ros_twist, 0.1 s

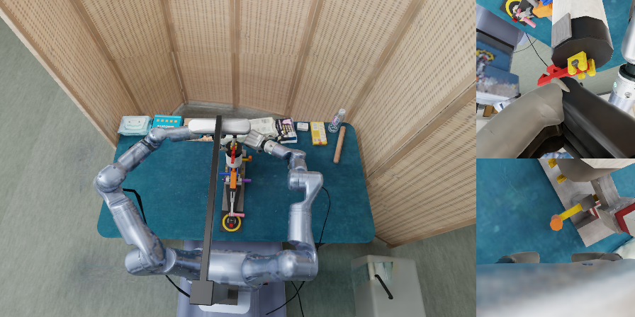R 564 -94 179, 0 0 -100, 51 86 0, 35, tips -10 99 122, -23 125 146, -29 85 92, -45 83 82, -60 78 70. L 448 13 388, -50 -50 -70, 71 -71 0, 25, tips -3 94 113, 16 116 143, 19 65 66, 34 65 59, 50 71 53. Camera -83 -48 1322, 46 2 -89, 5 -100 0

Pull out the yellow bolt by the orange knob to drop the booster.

right_twist: {linear: {x: 0.000, y: 0.000, z: 0.000}, angular: {x: 0.00, y: 0.00, z: 0.00}}
right_gripper: {position: 0.033}
right_thumb: {thumb_x: 0.000, thumb_y: 0.000, thumb_z: 0.000}
right_index: {index_x: 0.000, index_y: 0.000, index_z: 0.000}
right_middle: {middle_x: 0.000, middle_y: 0.000, middle_z: 0.000}
right_ring: {ring_x: 0.000, ring_y: 0.000, ring_z: 0.000}
right_little: {little_x: 0.000, little_y: 0.000, little_z: 0.000}
left_twist: {linear: {x: 0.006, y: 0.004, z: 0.012}, angular: {x: -0.03, y: -0.01, z: 0.02}}
left_gripper: {position: 0.031}
left_thumb: {thumb_x: 0.000, thumb_y: 0.000, thumb_z: 0.000}
left_index: {index_x: 0.000, index_y: 0.000, index_z: 0.000}
left_middle: {middle_x: 0.000, middle_y: 0.000, middle_z: 0.000}
left_ring: {ring_x: 0.000, ring_y: 0.000, ring_z: 0.000}
left_little: {little_x: 0.000, little_y: 0.000, little_z: 0.000}
